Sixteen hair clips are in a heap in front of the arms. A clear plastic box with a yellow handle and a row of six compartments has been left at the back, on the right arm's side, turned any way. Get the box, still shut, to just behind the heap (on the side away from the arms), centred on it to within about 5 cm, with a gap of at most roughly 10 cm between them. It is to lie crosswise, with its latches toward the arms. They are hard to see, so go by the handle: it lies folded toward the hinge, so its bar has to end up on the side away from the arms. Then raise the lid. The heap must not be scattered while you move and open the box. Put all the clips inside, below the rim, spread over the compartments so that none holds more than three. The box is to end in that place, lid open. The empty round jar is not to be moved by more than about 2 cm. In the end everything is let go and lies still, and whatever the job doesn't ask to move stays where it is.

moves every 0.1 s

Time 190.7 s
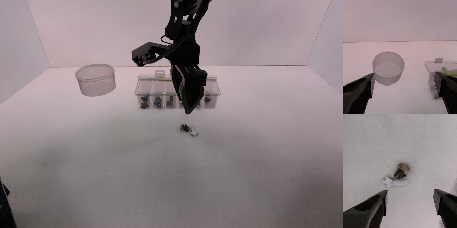C536 R507569355501600501478499598051 L436503351514540591599488490069

R509499491500498500500
R508498492500497500500
R508498493
R505499495
R504500495
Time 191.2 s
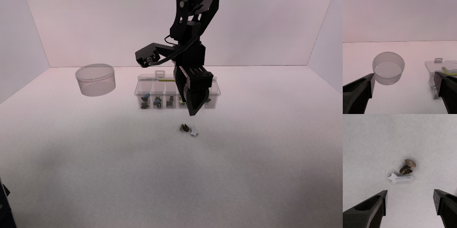C536 R509568353500600501477499597051 L436503351514540591599488490069

R504500496
R503499496
R503499497
R503500497
R503500497
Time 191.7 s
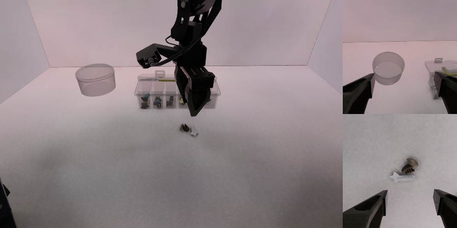C536 R510568353501600501476499597051 L436503351514540591599488490069

hold
hold
hold
hold
R492513499
R484526498
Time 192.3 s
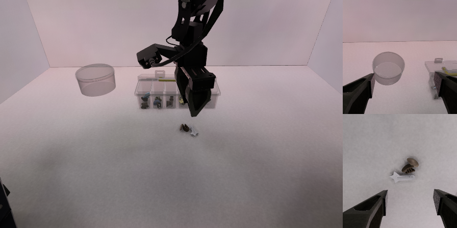C536 R509570353500600501476499597051 L436503351514540591599488490069

R482532497
R484534496
R490536497
R494532498
R496526499
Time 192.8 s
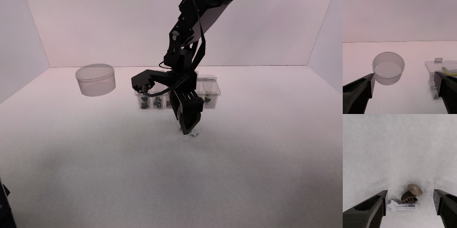C536 R506582352500600501475499597051 L436503351514540591599488490069

R500518500
R504513501
R504510500
R504509499
R504508498499500498494
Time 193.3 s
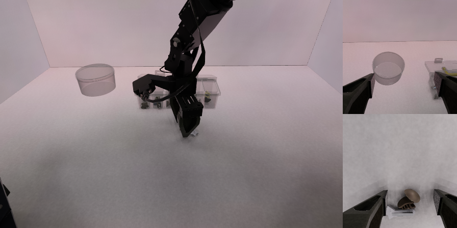C536 R506585353499600502476498597050 L436503351514540591599488490069

R503508497498499498494
R504508497498499498488
R503505498499500498488
R500502499500500499488
R500501500500500500488
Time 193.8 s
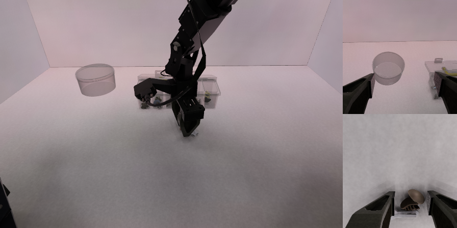C536 R507586352501600501475499597031 L436503351514540591599488490069

R500501499500500500488
R499501499500500500488
R500500500500500500488
R500500500500501500488
R500500500500500500494
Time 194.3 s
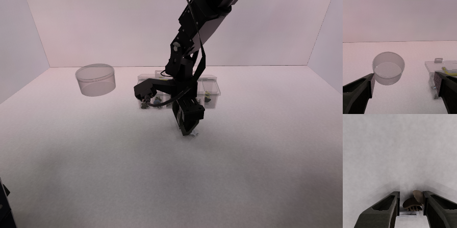C536 R507586352501600501475499597023 L436503351514540591599488490069

R500500500500500500494
R500483500500500500494
R501467499500500500504
R498451502
R497446501
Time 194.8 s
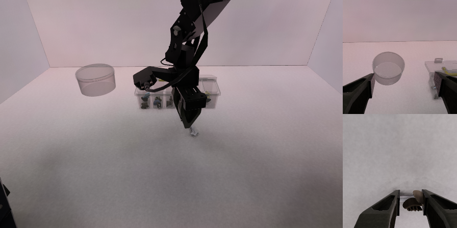C536 R508577352502600500475501597023 L436503351514540591599488490069

R497462501
R496478502
R495489502
R494490504
R494490504
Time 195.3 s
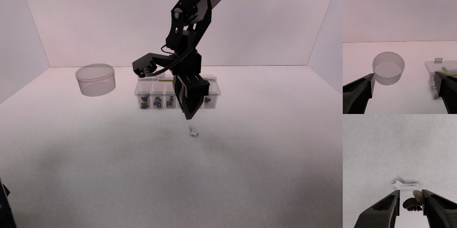C536 R508572352503600499475501597023 L436503351514540591599488490069

R494491503
R495492502
R496494501
R498497501
hold
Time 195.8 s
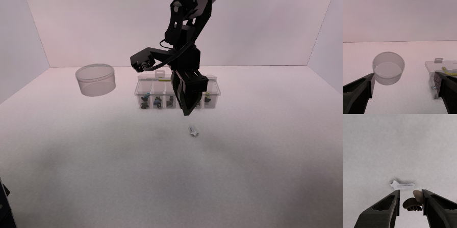C536 R507570352501600501475499597023 L436503351514540591599488490069

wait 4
R496499515500504500500
R492498528500507500500
R493502536499510499500
R496505539498512498500
R495505540498512498500
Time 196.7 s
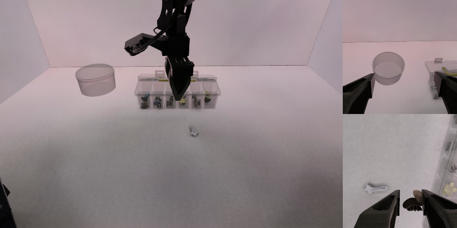C536 R502567365500600503485497599023 L436503351514540591599488490069

R495505539498511499500
R494506539498511499500
R494508539498512499500
R496507529498509499500
R500517517499505498500
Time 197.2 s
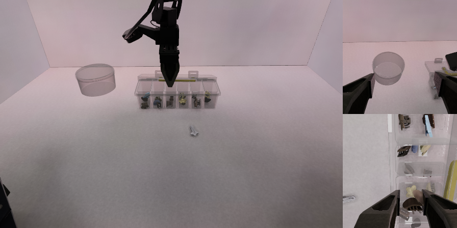C536 R498567380500600502499498600023 L436503351514540591599488490069

R502525509499503499500
R503533504
R503534502
R504525501499502499514
R505515500498502499505
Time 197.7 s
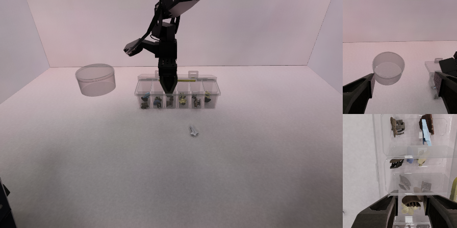C536 R498575382500600502499498600029 L436503351514540591599488490069

R506510500498502499500
R505508501
R505508500
R505508500
R504506500
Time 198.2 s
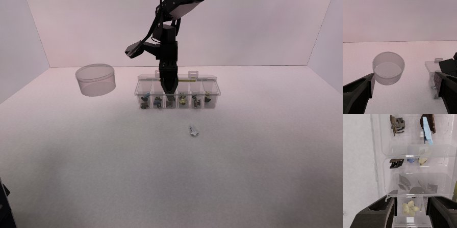C536 R498577382501600501500499600028 L436503351514540591599488490069

R502486498
R502467496
R503466494500506500500
R502470491502511501500
R505483485501516500500
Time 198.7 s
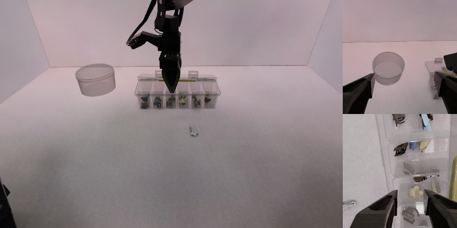C536 R501570379502600499511501599028 L436503351514540591599488490069

R505489481501518500500
R505491478502519500504
R504491477502519501500
R504491477502519501500
R505492477502518501500
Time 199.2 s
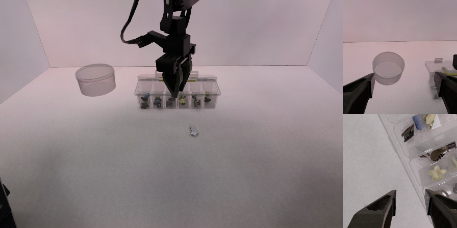C536 R504570371502600499543500590031 L436503351514540591599488490069

R506492477501519501500
R506493477501519500500
R505494477501519500506
R505495476501519500506
R505495476502519501505
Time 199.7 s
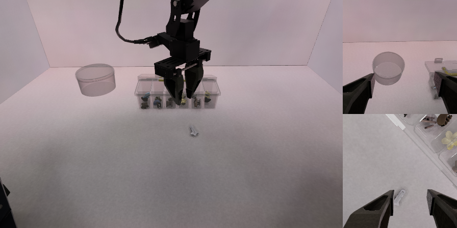C536 R507569361502600499571499571036 L436503351514540591599488490069

R507495477502518501500
R508495477501518500500
R507495477501518500500
R507496478501518500500
R506497480501515500500
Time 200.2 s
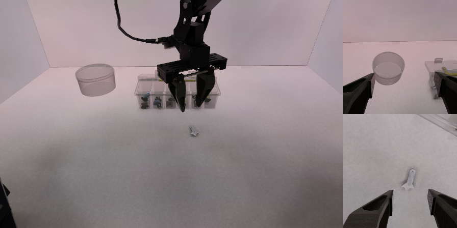C536 R510569352501600499589499545038 L436503351514540591599488490069

R504497484501511500500
R502497489501506500500
R502497490501504500506
R502497490501505500506
R503498489501506500500
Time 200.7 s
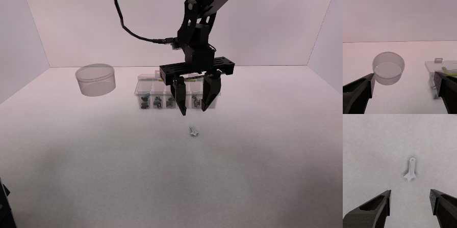C536 R511569348501600499595499532043 L436503351514540591599488490069

R503497490501506500500
R503498490501506500500
R503498491501504500500
R500497494
R500498495
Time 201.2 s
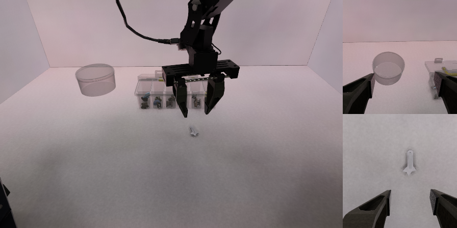C536 R512569346501600500597499524043 L436503351514540591599488490069

R500498496
R500498497
R500498497
R500498497
R500499497
R500499498
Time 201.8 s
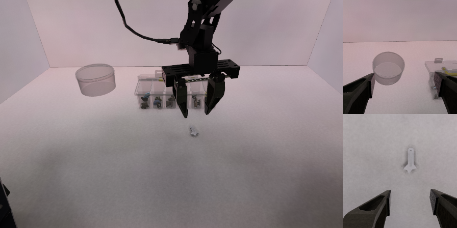C536 R512568345501600500597499525043 L436503351514540591599488490069

hold
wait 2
R498512508499501500494
R496526516499502500494
R497528518
R500530514
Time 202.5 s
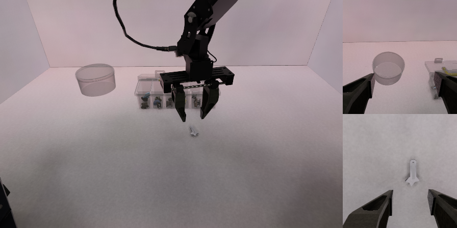C536 R511575348501600500597499523038 L436503351514540591599488490069

R500532509
R500529506
R501525505
R501521504
R501520504
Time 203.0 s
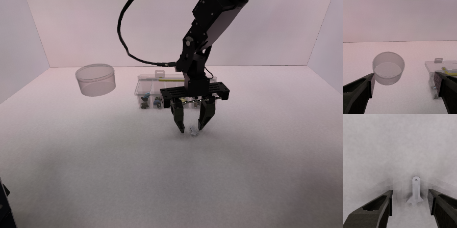C536 R510584349501600500597499523038 L436503351514540591599488490069

R502514504
R501508503
R502505503500500500494
R502505503500500500494
R503505503500500499488
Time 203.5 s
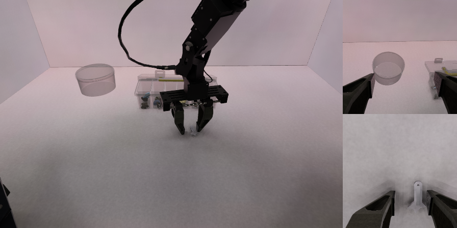C536 R510586350500600500597500523031 L436503351514540591599488490069

R503505503499500499488
R503503503499500499488
R501502502500500500488
R501502500500500500489
R501502499500500500491
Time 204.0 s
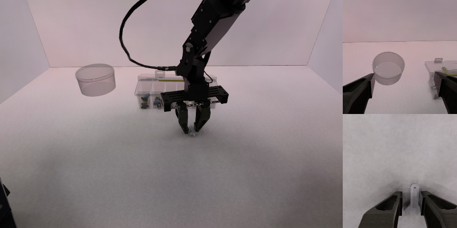C536 R511587350501600500597499523017 L436503351514540591599488490069

R501502500500500500494
R501502499500500500494
R500484500500500500504
R501467499
R500451501
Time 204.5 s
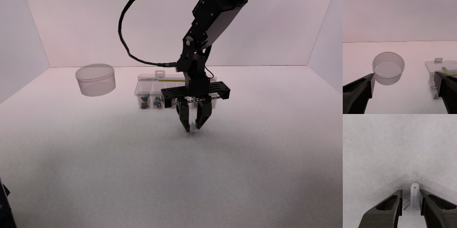C536 R511582350502600499597498523017 L436503351514540591599488490069

R499445502
R498462501
R497479502
R497489502
R497491502
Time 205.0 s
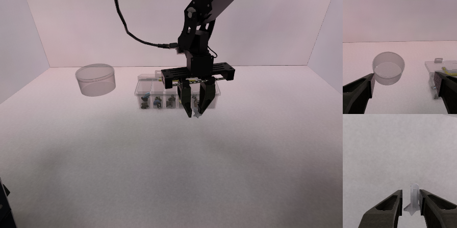C536 R512572350502600499597498523017 L436503351514540591599488490069

R496491502
R497494502
R498496502
R499498500
hold
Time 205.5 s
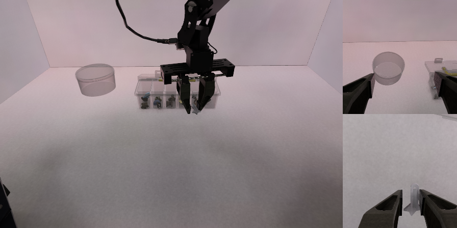C536 R511570350501600500597499523017 L436503351514540591599488490069

hold
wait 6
R506499513500503500500
R513498527500506500500
R518498538500509500500
R517502530499508499500
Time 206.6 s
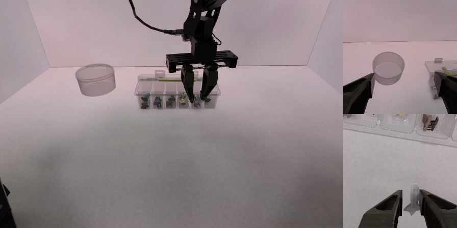C536 R515567359500600501599500517017 L436503351514540591599488490069

R516505528499507499500
R515505530498507499500
R518504536498508499500
R516504527498507499500
R516505527499507499500
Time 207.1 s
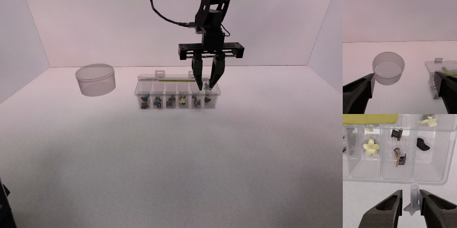C536 R521566372500600501600500506017 L436503351514540591599488490069

R515506531499508499500
R515506530499507499500
R512517519499506499500
R507527509499503499500
R502524502499501499514
